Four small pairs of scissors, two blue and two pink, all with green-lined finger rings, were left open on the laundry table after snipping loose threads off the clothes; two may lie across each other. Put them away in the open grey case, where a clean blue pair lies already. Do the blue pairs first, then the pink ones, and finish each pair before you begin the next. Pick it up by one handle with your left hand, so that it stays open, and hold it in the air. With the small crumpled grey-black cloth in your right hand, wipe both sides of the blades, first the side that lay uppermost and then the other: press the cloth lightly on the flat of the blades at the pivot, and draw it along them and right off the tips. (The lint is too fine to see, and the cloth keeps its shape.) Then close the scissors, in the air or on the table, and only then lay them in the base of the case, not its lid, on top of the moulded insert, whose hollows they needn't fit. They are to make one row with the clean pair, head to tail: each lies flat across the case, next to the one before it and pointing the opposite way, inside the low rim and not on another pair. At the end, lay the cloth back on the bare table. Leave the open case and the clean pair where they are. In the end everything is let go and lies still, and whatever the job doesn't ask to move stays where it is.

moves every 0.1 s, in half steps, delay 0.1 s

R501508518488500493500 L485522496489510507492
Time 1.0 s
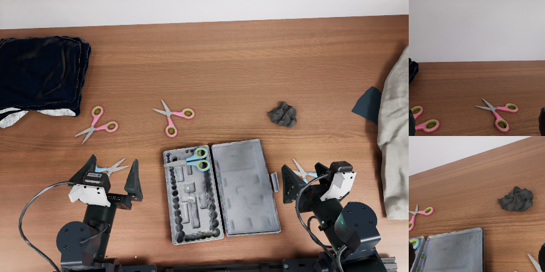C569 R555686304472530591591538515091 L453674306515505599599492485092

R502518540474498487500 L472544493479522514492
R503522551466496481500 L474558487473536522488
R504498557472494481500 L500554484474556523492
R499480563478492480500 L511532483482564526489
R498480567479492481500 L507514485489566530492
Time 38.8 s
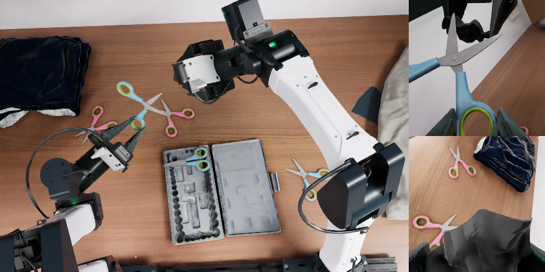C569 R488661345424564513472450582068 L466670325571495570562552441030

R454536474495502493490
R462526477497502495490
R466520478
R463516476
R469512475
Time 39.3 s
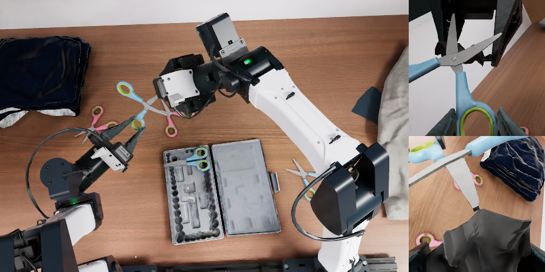C569 R478667340425565511471452583068 L466670325571495570562552441030

R474496469
R478484460
R483478466
R490472477
R498466486507502501490
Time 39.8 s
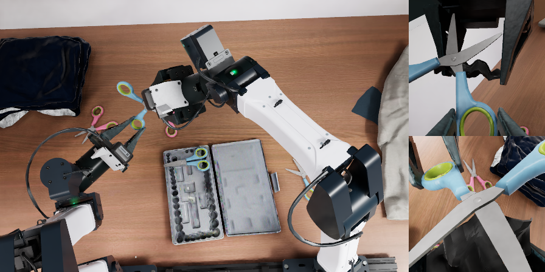C569 R474670336427567509470456584068 L466670325571495570562552441030

R500466487509502502490
R498466486509500502490
R497466488508500503490
R496470489508498503490
R498482493
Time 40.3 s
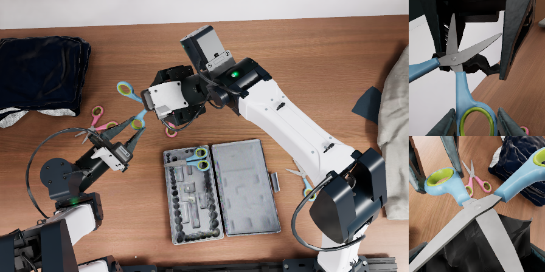C569 R475666335426567511471453583068 L466670325571495570562552441030

R498494499
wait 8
R498496496
R497494495
R497494495
R497494495
R497494495
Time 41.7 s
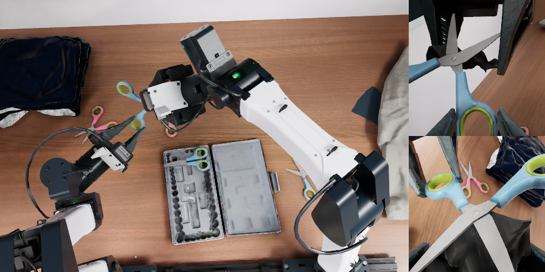C569 R475666335426567512471453583068 L466670325571495570562552441030

R498494496
R498494496
R498494496
R498494496
R498494496
R498496496
R498496496
R498496496
R498496496
R498496496
R498496496
R500498497
R498498496
R500498497
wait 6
R504494498
R508490499
R514484498
R517478501
R523470503
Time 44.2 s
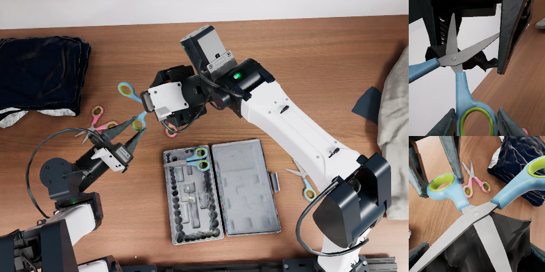C569 R475665334427568512470454583068 L466670324573495568560553440030

R528462507 L495502503
R531454509 L493502505
R530448514504498508490 L493502505
R532442518504498508490 L495502506
R534440519507498508490 L496502505
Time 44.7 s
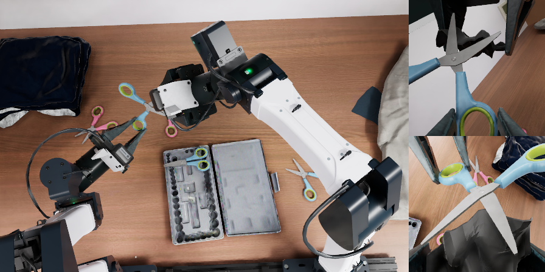C569 R481663333429570510470457585068 L466670324573495568560553440030

R534438519508498509490 L498502503
R534438519508498509490
R536440519508498509490
R545464530508504503490 L506502492
R566482536504508495490 L509502492500506500490
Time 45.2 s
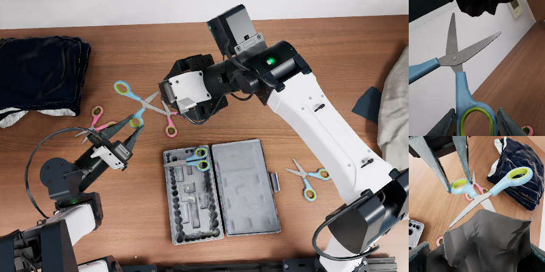C569 R485650330424564507468453582068 L465670326569495572563553443030

R577482535503510492490 L509502492500506500490
R560486537505510494490 L506502492500506500490
R539492538509510495490 L506502492
R524508537505510494490 L505500494
R523520539502512491490 L505500494
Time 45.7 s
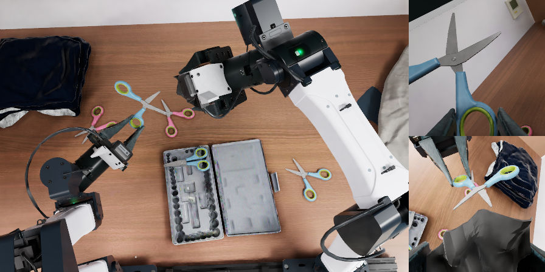C569 R493644329423563507468452582068 L465670325570495571563552442030

R523522541502512491490 L504500495
R523522541502512491490
R520522536502510491490
R513524528499508492490
R505526519498506493490
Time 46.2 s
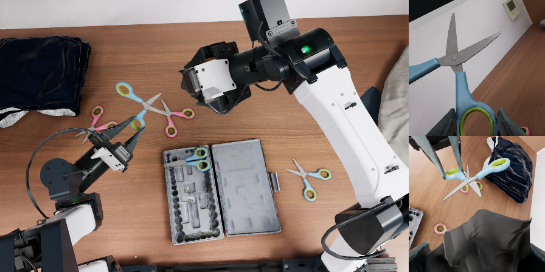C569 R495644333424564511470451582068 L466670325571495570562552442030

R502524514497504495490
R501516508
R500510503
R500504500
hold
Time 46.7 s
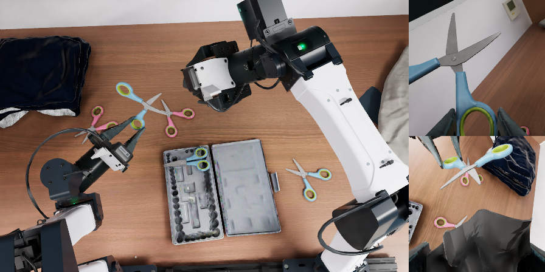C569 R496646334426566512470452583068 L466670325571495570562552442030

hold
R528494497500508500490 L488518486491500505490
R558486495502516501490 L480536471483498509490
R576478488504522501490 L474536462483500515490
R583456482508524503490 L475532457490502520490
R583448476509526505490 L475532457493504525490
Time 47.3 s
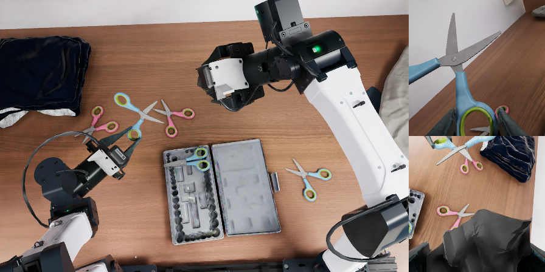C569 R504647336428567517477453585068 L462678321569508572564540434030

R580458479508526503490 L477526459497506526490
R580466479503526502490 L474518465504508531490
R580470482503526502490 L470510471507508533490
R579472481503524502490 L467506477511510534490
R580472476503524502490 L466508478511510534490
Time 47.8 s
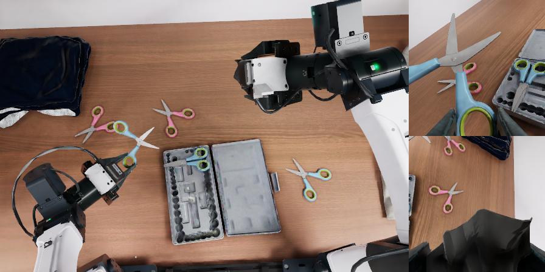C569 R523640334432564535494447585068 L457692308568532566562524425030

R581472475503526502490 L463514479508510535490
R577474477503524502490 L461520479504510534490
R575474475503524502490 L458528482500508536490
R575474475500524503490 L457534484497508536490
R573476476502522504490 L459536481492508532490
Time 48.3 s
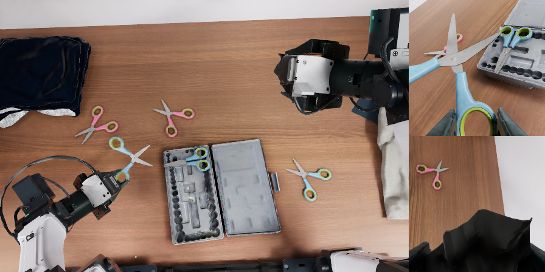C569 R540635333439563548509445583068 L452698301565545561557524422030

R573472476505520504490 L463542491488506529490
R571468475508520503490 L466544504486506527490
R567466474508516503490 L470546509481504524490
R536470477482536532490 L470556519475502526490
R506472482459556559490 L472566526467500525490
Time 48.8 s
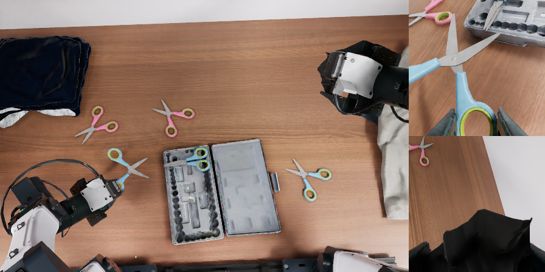C569 R557633332449563558527447581068 L448709299559561553552521417030

R490470484440576583490 L484562510464498510490
R488472483427588595490 L495554493466496498490
R488472483422594602490 L501540488472498493490
R490472484420598605490 L503530492481500492490
R490472484419600606490 L500518500489500494490
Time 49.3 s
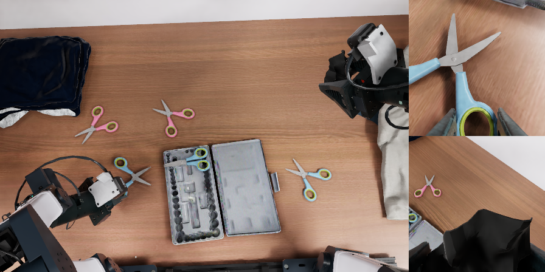C569 R559633331448563558577503564068 L447721297558573537552503415030

R490472484417600605490 L499508504494502495490
R490472484417600605490 L497504508
R490472484419600606490 L495504506
R491472485419600606490 L495504503496502502514
R491474485417600605490 L495504503496500502513
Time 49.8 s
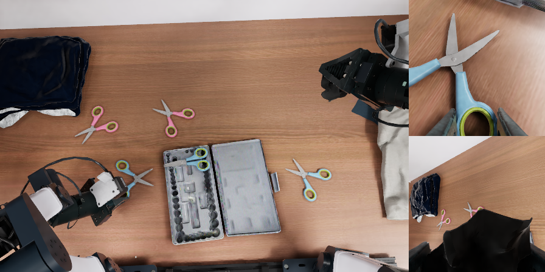C569 R558633331448563558567572482068 L448723297561571535552499414031

R491474485417600605490 L489490511504500508511
R491474485417602605490 L483476522513500513500
R491474485417602605490 L477454533525500520500
R493474487417602605490 L474436543534502524500
R491474485442572577490 L491448541521514525527
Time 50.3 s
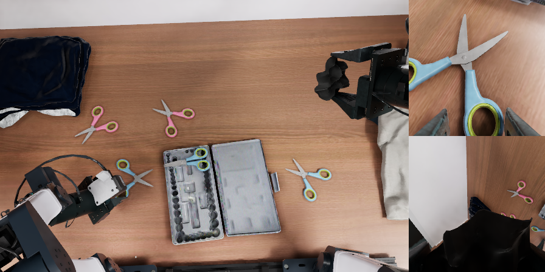C569 R558633331448562558496567425068 L446720299555573540552507415041

R491474485467544548490 L509470537504526524527
R493474487489520524490 L518488535491534524534
R493474487497510513490 L519498530487534526523
R493474487502504507490 L516508525483536528511
R493474487505502504490 L513514523485536529500
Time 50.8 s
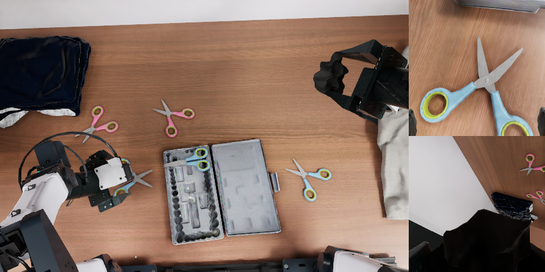C569 R558633331447562558462544419068 L449716306550581529533513406090

R494478488506500502490 L510518526486538530500
R495484491 L510520523486538530500
R497494495 L505512517491528521500
L494508508496516512500
L489504501498508506500
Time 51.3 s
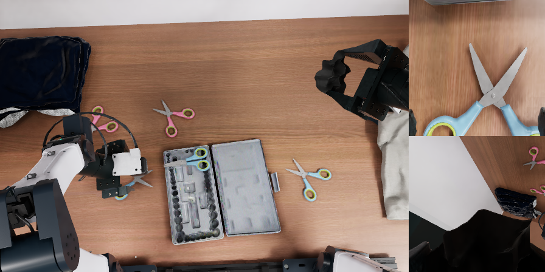C569 R557629329447559560461546420068 L452720310541591509510506401090

L492508497496506502500
L497510498496504499500
L500508497
L501506498497504498500
L500508497497504498500
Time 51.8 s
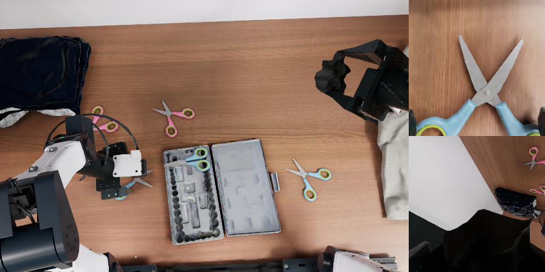C569 R557629329447560560461545420068 L451722308540592505508502400090

L501510496495504496500
L502512494494504498500
L501510493494502498500
L499508492
L499506492
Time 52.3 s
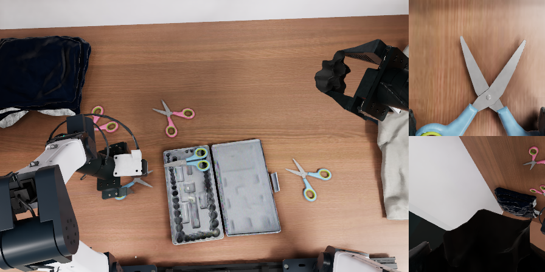C569 R557629329447560560461545420068 L452724309541591503508500400090

L499506492
L499506492
L499506492
L499506492
L499506492
L499494502503500500500
L497482510509500502500
L496474515513500503500
L496466518516500502500
L496468518516500502500
L499472514513500500500
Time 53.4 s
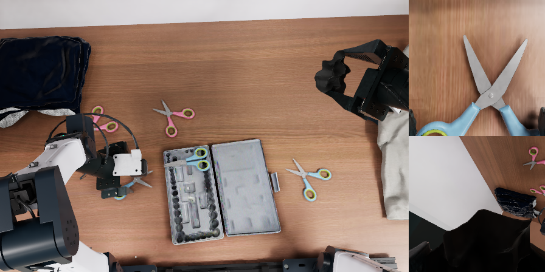C569 R557629329447560560461546420068 L451722309540592505507503400090

L500478510510500500500
L500480510510500500500
L500480510510500500500
L500480510510500500500
L501484508508500499500
L502490504
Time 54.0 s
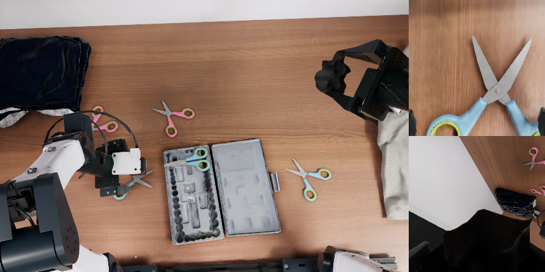C569 R557629329447560560461546420068 L451720310539592508507506400090

L502496501
hold
hold
hold
L505502491498508499500
L506506482496518499500
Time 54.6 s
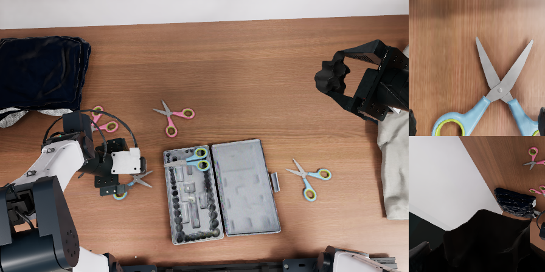C569 R557630329447560560461545420068 L451720311539592509506507400090

L506512479493516499500
L505518484491512498500
L504520488491506498500
L504524485488504499500
L504524485487502497500
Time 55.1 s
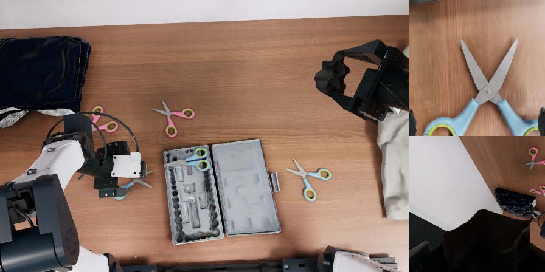C569 R557630329447560560461545420068 L451720309540591505500506400090

L505528484486502499500
L505528484484502498500
L504522485488500499500
L503516490491502498500
L503512492493502499500
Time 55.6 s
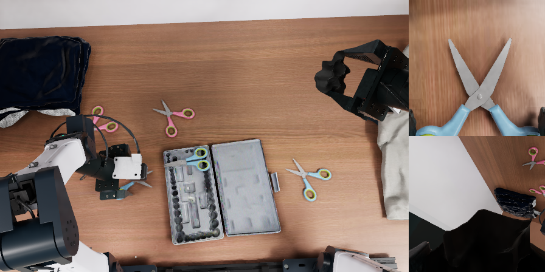C569 R557630329447560560461545420068 L452723307541591501500501400090

L503512492493500499500
L503512492493500499500
L503512492493500499500
L502512494493500499500
L501508496
L500506497
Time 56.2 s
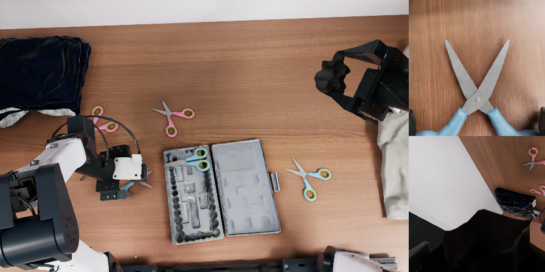C569 R557630329447560560461545420068 L452724307542591500500500400090

L500506497
L500506497497500500493
L498504499497500500493
L497504498497500500490
L497504498498500503494
L498504496498500503492
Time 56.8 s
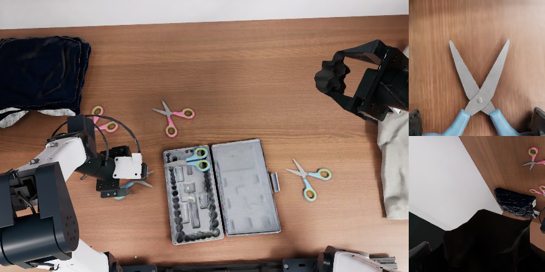C569 R557630329447560560461545420068 L452724307542591500500500400079

L497504495498500503494
L497502495498500503491
L497502495498500503493
L497502495498500503491
L497502495499500504494
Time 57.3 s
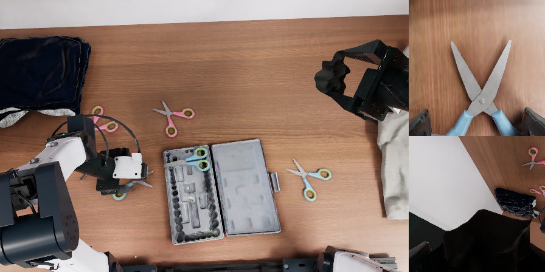C569 R557630329447560560461545420068 L452724307542591500500500400066

L495502496500500503492
L495500496500500503494
L495500496500500503491
L498500496500500503493
L498500496500500503491
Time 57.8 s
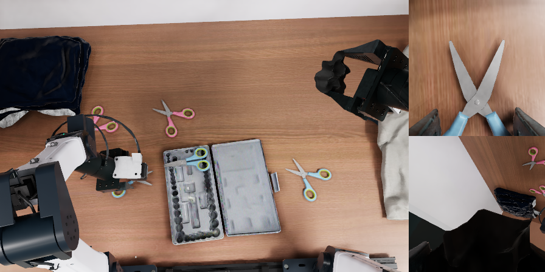C569 R557630329447560560461545420068 L452724307542591500500500400051

L500498497502500501494
L500498497502500501491
L498498499502500501494
L499498502502500501491
L499498502502500501494
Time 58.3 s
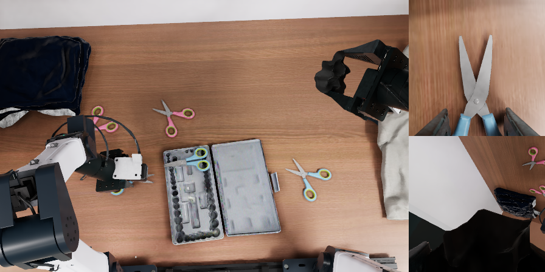C569 R557630329447560560461545420068 L452724307542591499500500400037

L500496503502500501491
L500496503502500501494
L499496504503500500491
L501496506503500500494
L502496504501500498474
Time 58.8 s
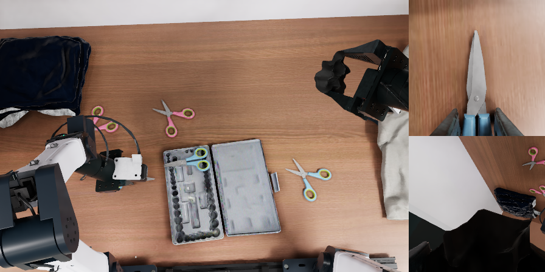C569 R557630329447560560461545420068 L452724306541591499500500400026

L501496506503500500474
L499496504503500500476
L499496504502500501476
L499496504502500501476
L499496504
L500496503
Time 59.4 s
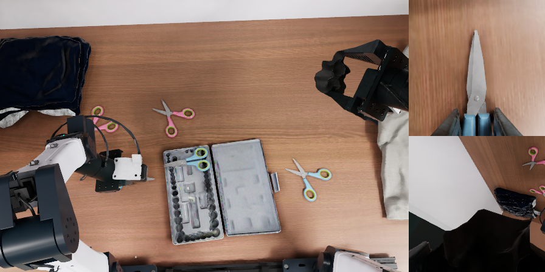C569 R557630329447560560461545420068 L452724306541591499499500400025

L502496504
L502496504
L505496504
L505496504
L505496504
L502498504
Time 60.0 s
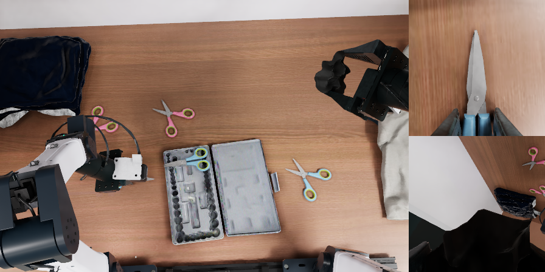C569 R557630329447560560461545420068 L451724306540592499500500400025

L502498504
L502498504
L502498504
L502498504
L502498504
L502498504
L503498502
L502498504
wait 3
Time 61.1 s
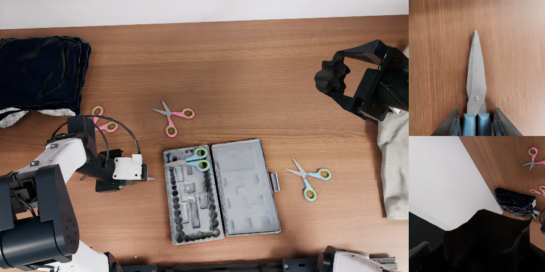C569 R557630329447560560461545420068 L452723306540592500500500400025

L497474513512500501490
L494450523523500506490
L505430529529498505490
L515426522525498504490
L548434507510496500490
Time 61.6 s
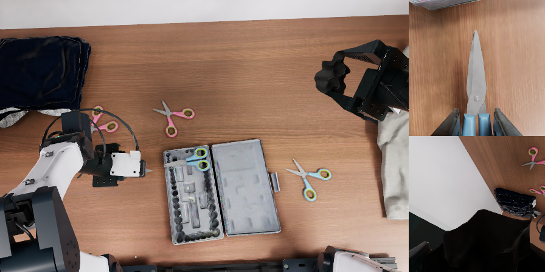C569 R557630329447560560461545420068 L452713311538592514499515401025

L571436500501492496490
L581450500497488495490
L581464500495484493490
L574478497492482494490
L572488499491480495490
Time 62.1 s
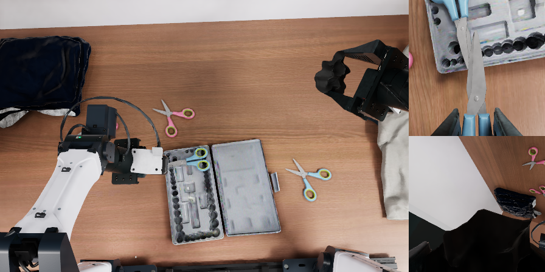C569 R557630329447560560461545420068 L469704309541590513499515401025

L574494503492480497490
L565498508494482498490
L552506508494480498490
L540514511494482501490
L534522509493484502490
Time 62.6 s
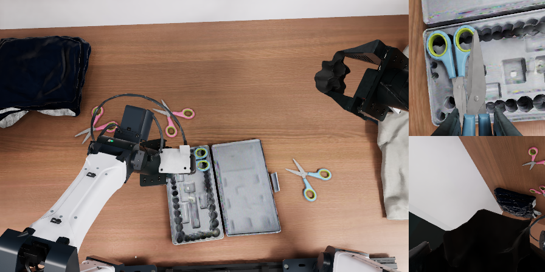C569 R557630329447560560461545420068 L485703309545588513505512401025

L523526506492486504490
L513532503492486504490
L504534501495488503490
L498538496493490505490
L494546488489492507490
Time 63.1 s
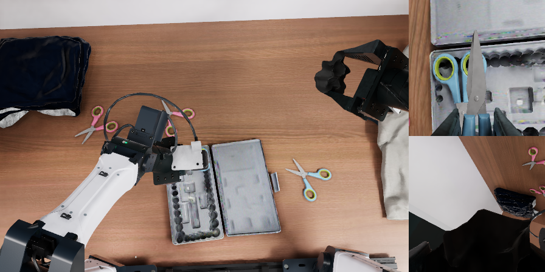C569 R557630329447560560461545420068 L490704310547587515509512401025

L496548486489492507490
L496546486491492505490
L494544485491494505490
L491538488489494507490
L491534488491496508490
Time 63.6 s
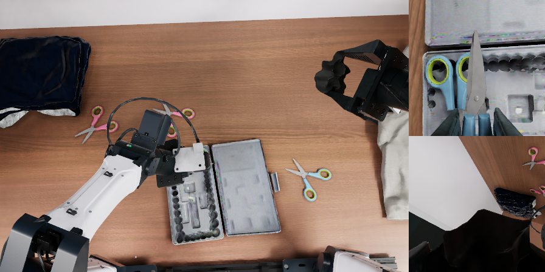C569 R557630329447560560461545420068 L491707310547587515512510401025

L490530490492496507490
L489528491495496506490
L489528491495496506490
L489528491494498508490
L491522493495498506490
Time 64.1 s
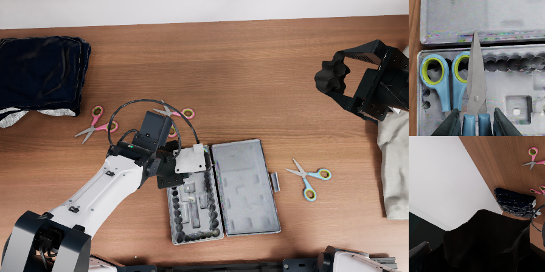C569 R557630329447560560461545420068 L491709309546588513513508401025

L492514497
L496506499
hold
hold
hold
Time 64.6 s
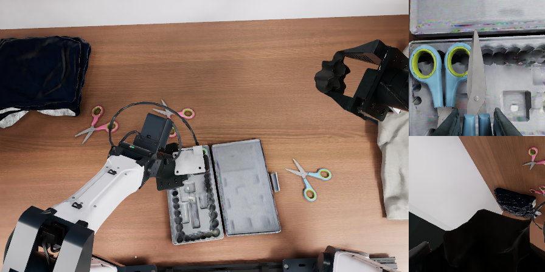C569 R557630329447560560461545420068 L490711308544589512513507401025

hold
L505510494495498503490
L506518489489498504490
L509518489489498504490
L505514494492498504490
L502510497
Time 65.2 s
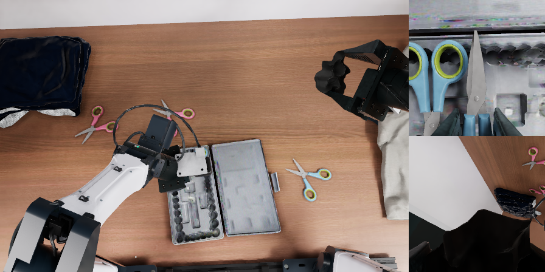C569 R557630329447560560461545420068 L491714306542590508514502401025

L501510498496498502490
L500510497494500501490
L501512496493500502490
L501512496493500502490
L501504498
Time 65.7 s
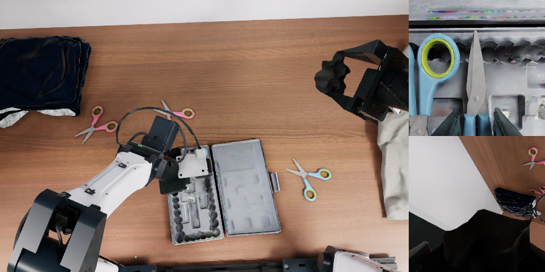C569 R557630329447560560461545420068 L490717305540591505515499401025

hold
L503496502
L503496502
L502498501
L503496502
L503496502
L502496504
L502496504
L503496502
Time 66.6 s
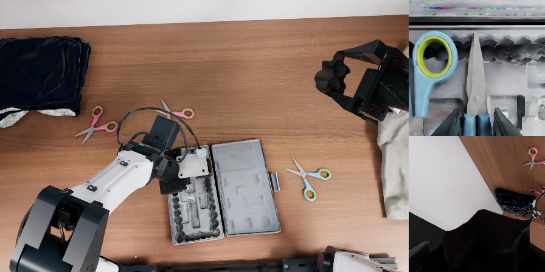C569 R557630329447560560461545420068 L490718305540592503515497401025

L503496502
L503496502
L500496503
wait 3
L500502500
L498504499
L500504497
L498506496
L498506496
L498504496
L498506496
L498504496
L498504496
L498506496
L498504496
L498506493
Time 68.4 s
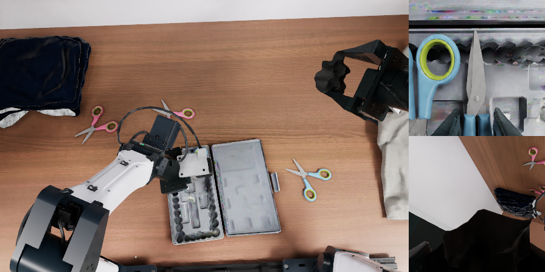C569 R557630329447560560461545420068 L491717306540591504515498401025

L498506493
L498504496
L498504496
L498502496
L498502496
L498502496
L498502496
L500490503503500500490
L502480507508500496490
L504472511511500496490
L506464512512500494490
